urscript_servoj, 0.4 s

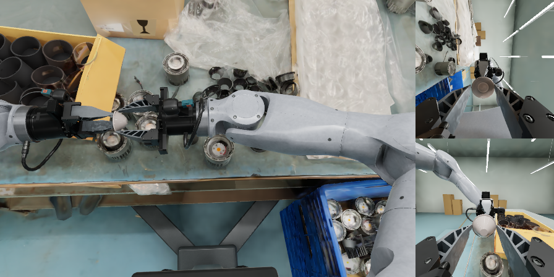R joints -18 -55 -12 -98 72 -19 22, 352 165 236, 1 100 0, 100 -1 0, 44. L joints 161 27 -115 -83 -119 44 -83, 351 188 235, 0 -100 0, 0 0 100, 44. Camera 101 -1 777, 36 -1 -93, -4 -100 0
servoj([-0.3110, -0.9568, -0.2091, -1.7188, 1.2549, -0.3357, 0.3869]) # right
rq_move(120) # right
servoj([2.8026, 0.4659, -2.0033, -1.4568, -2.0694, 0.7689, -1.4569]) # left
rq_move(120) # left

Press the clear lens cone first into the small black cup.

rq_move(79) # right
servoj([2.8026, 0.4700, -1.9978, -1.4546, -2.0717, 0.7650, -1.4606]) # left
rq_move(255) # left
